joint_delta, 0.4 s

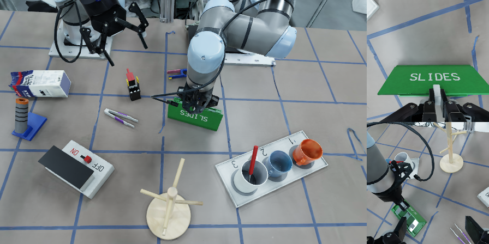R joints 96 -107 119 -132 -67 -11, 441 -90 336, 39 43 -82, 44 -87 -25, 88. L joints -107 -105 -105 -72 90 0, 434 104 123, -21 6 -98, -29 -96 0, 11. Camera 881 -1 772, -51 8 -86, 2 100 8

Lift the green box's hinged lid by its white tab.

L500422612368501499489
